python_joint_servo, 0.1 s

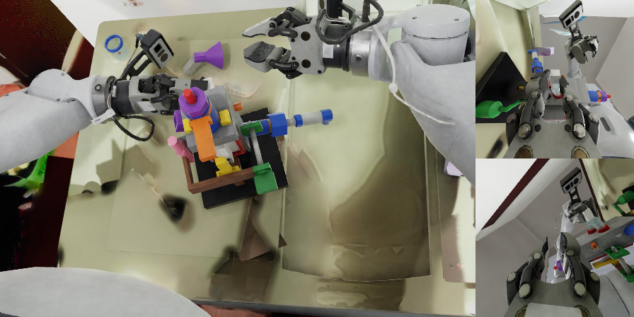R joints -37 -56 32 -63 70 20 56, 492 -32 224, 14 99 -8, -59 2 -81, 22. L joints 31 -67 2 -35 -84 -39 -71, 457 58 139, 9 -100 -1, 5 -1 100, 16. Camera 105 -205 847, 31 25 -92, 11 -97 -23
right.servo_j([-0.653, -0.985, 0.564, -1.107, 1.222, 0.345, 0.973])
right.gripper.move(0.022)
left.servo_j([0.547, -1.171, 0.034, -0.612, -1.460, -0.684, -1.233])
left.gripper.move(0.016)

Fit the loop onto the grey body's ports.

left.servo_j([0.548, -1.172, 0.034, -0.610, -1.463, -0.685, -1.239])
left.gripper.move(0.029)
